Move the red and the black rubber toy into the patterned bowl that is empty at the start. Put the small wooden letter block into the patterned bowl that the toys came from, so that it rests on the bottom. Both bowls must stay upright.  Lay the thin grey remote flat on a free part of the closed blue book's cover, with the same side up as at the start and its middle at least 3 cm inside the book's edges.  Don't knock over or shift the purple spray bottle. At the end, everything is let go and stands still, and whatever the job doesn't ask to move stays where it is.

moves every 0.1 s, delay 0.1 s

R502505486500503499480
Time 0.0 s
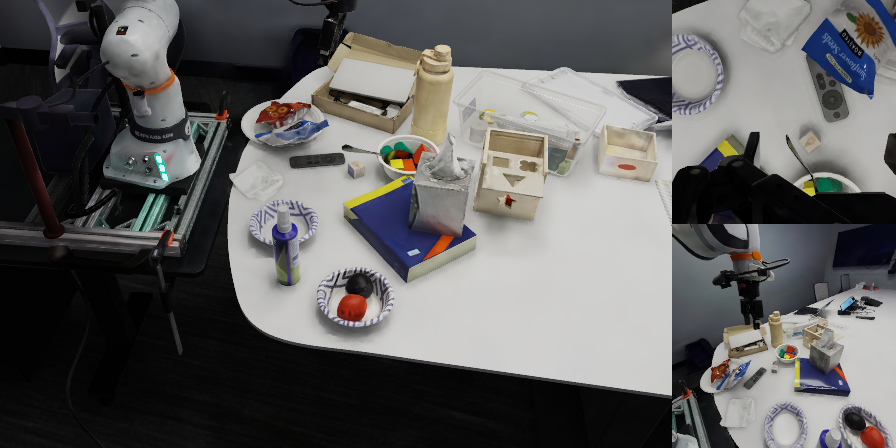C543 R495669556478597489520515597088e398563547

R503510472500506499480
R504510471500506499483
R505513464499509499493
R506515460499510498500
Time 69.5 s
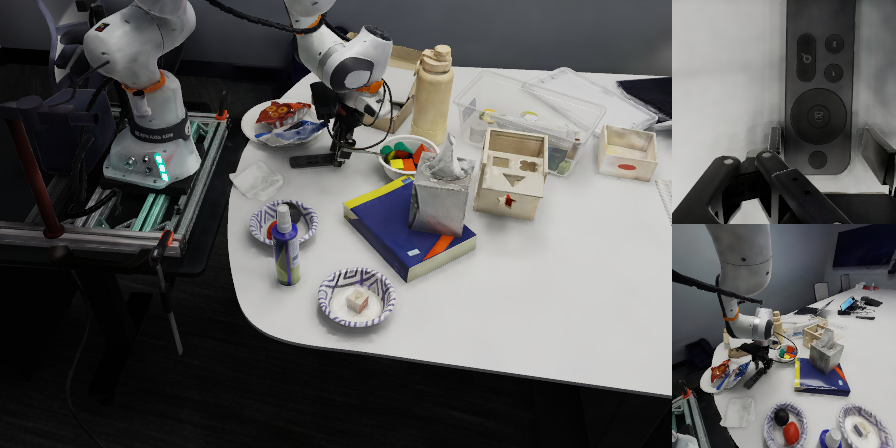C543 R500743565473596497486500599061e460587522

R500498499500500500460
R499498500500500500460
R499498500500500500460
R498499501500499500460
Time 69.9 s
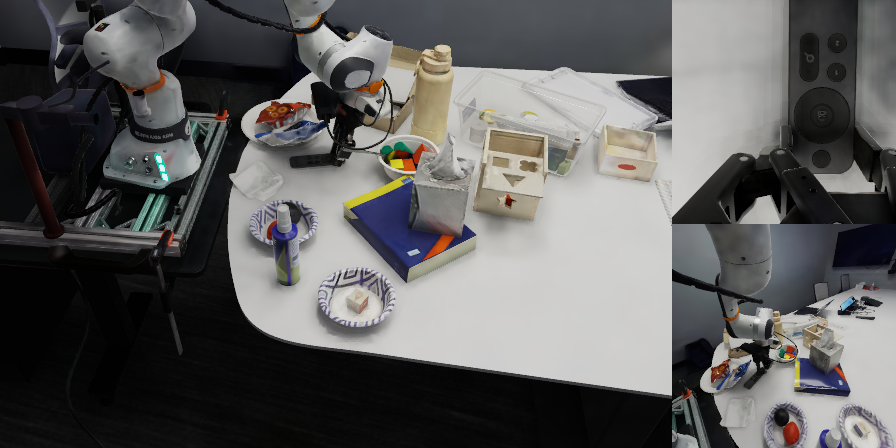C543 R501742564473596496487500599047e459587522

R499499501500500500460
R500499500500500500460
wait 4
R507492502500499500490
R513484503500498500490
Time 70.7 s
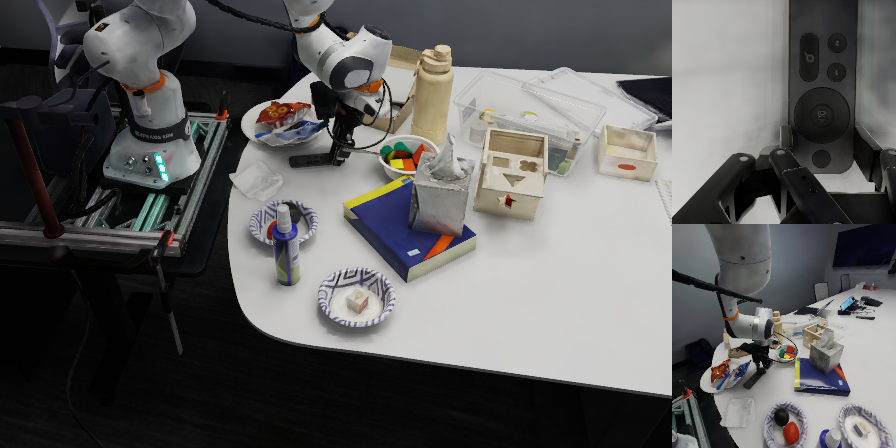C543 R500742564473596496486500599047e459587522

R520479503500494500490
R523477501499490501490
R522478501499483503490
R520481501499478503490
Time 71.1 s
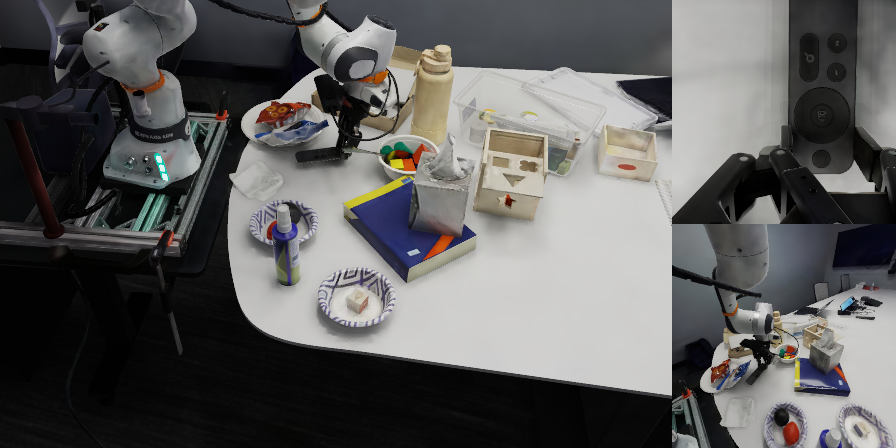C543 R505737565476597495481501598047e457585523

R516478500500475503490
R513475497500473503490
R507463494499471503490
R503453492498471502490
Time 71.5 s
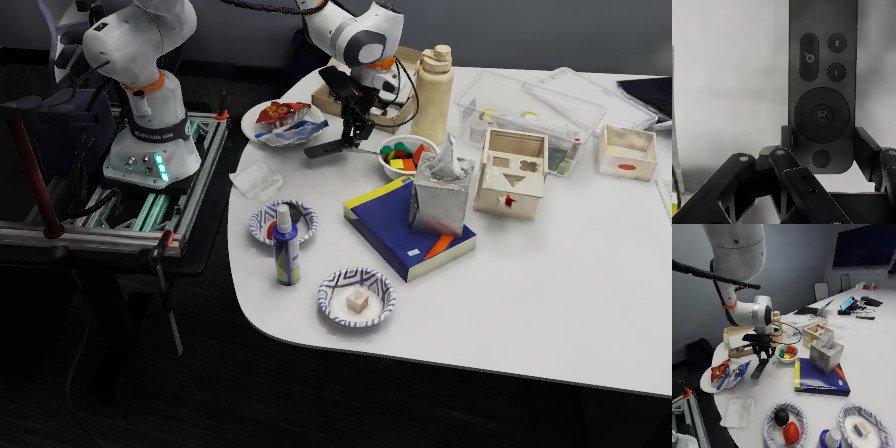C543 R509731566477597490458500591047e455583524

R499445490498471502490
R493441488498471502490
R491446480498471502490
R492452473498471501490
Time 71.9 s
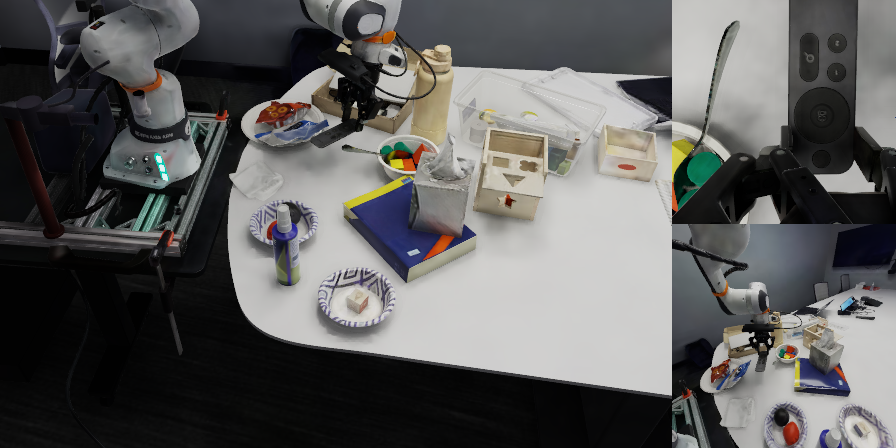C543 R511718566480597484437499578047e448577526

R496464463498471501490e449472538
R500473457498471501490
R506483453498472500490
R510491453499472499490
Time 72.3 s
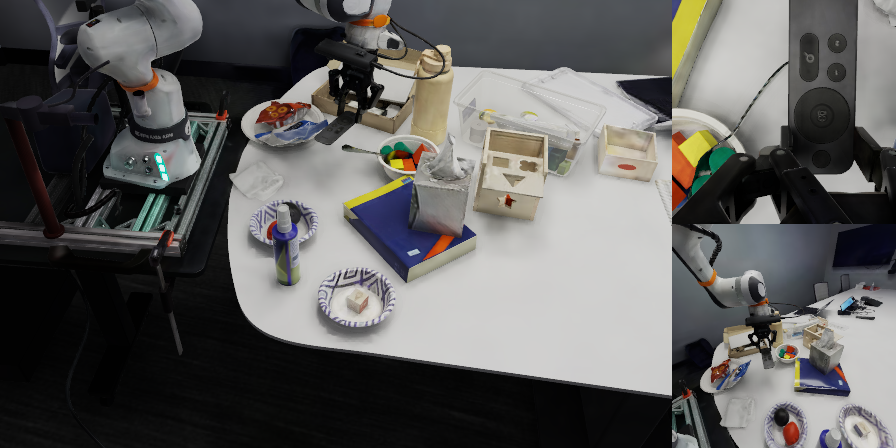C543 R509707556485596477416500554047e434568535

R509495467501480499490
R510501467501480500490
R513505465501479499490
R514506469501481499490
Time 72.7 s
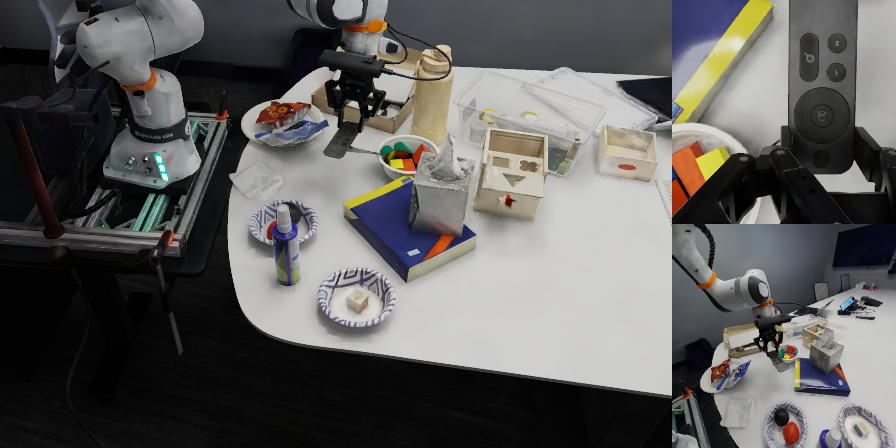C543 R510706544490596473406500535047e429566539

R515510466502480499490
R517514465502478500490
R517514470503480500490
R517520470504480500490
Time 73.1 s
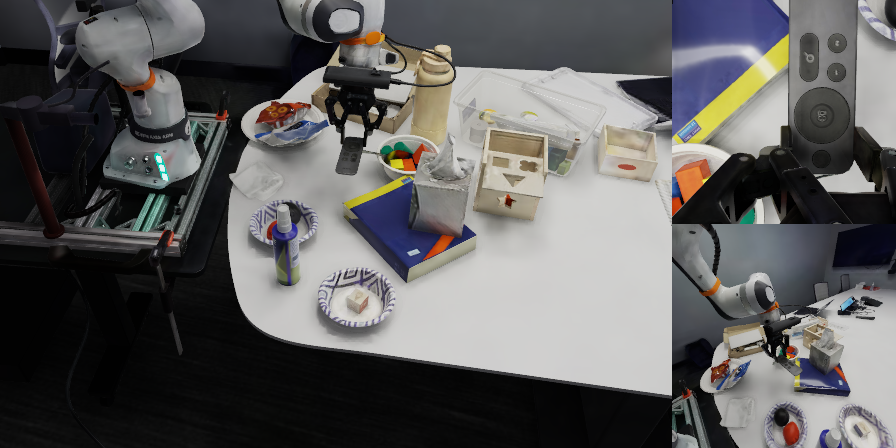C543 R512709532496595469401501516047e429567536

R519524470505479500490
R518523475505481500490
R518526475505479501490
R520528475505478501490
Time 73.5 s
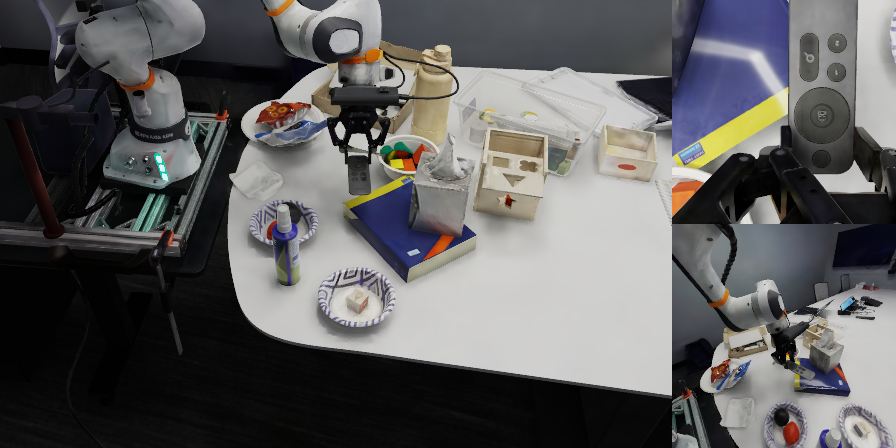C543 R514714521501595469400500497047e432568528

R521523481504481500490
R523524483505485500490
R524523486504487500490
R524522488504489500490
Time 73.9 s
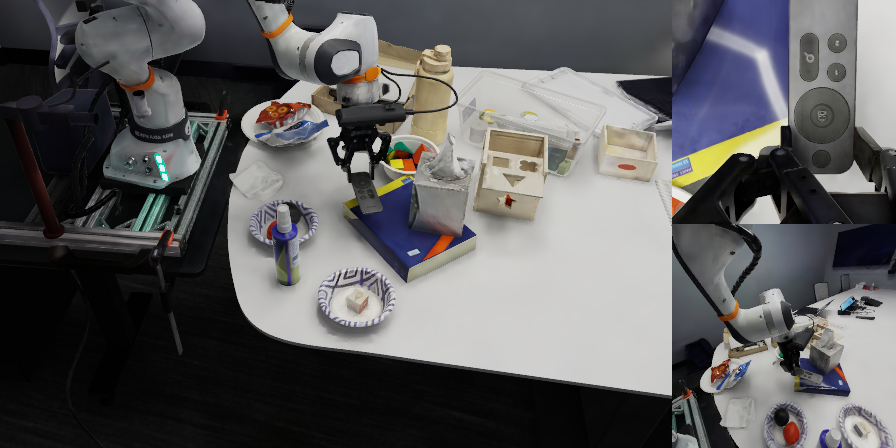C543 R515719515505595470402499481047e435571520

R524522493504492500490
R524521497504495500490
R523519501503496500490e522519483
R522517502502497500490e521517487
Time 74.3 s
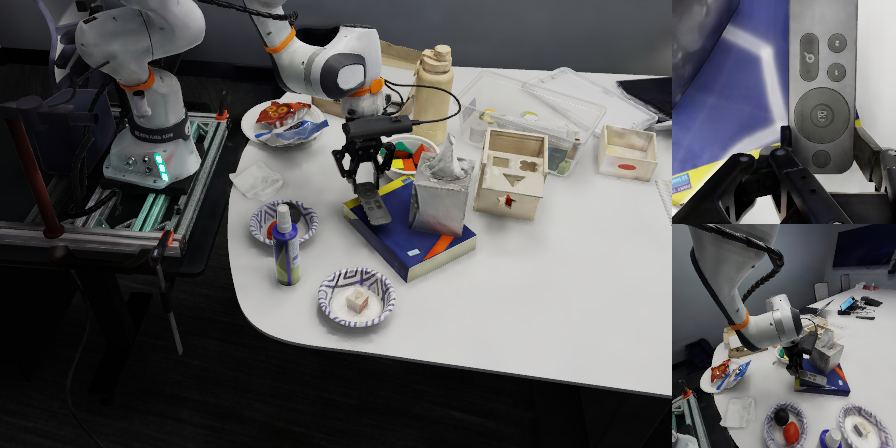C543 R518724511507596471403499474047e438575514

R519516503502497500490
R516516502
R513516501
R512516500
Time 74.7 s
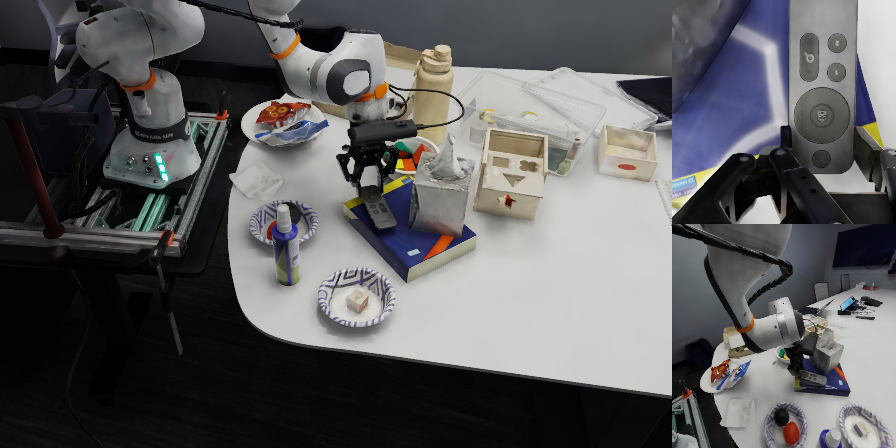C543 R520727511507596473404499472047e441578511

R512514501
R512511501
R512509502
R512508502
